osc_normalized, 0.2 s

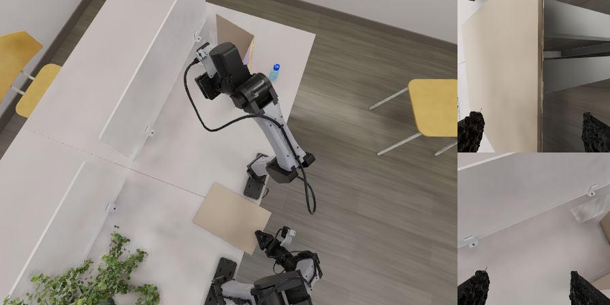R 265 -373 417, 69 -36 -62, -46 -89 0, 59. L -93 0 11, 75 -36 -56, -57 10 -82, 73. Camera 47 9 1059, 10 -27 -96, -94 -35 0

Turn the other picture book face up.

[-0.001, -0.002, 0.000, 0.000, 0.000, 0.000, -0.23, 0.157, 0.004, -0.018, 0.032, -0.036, 0.003, -0.53]
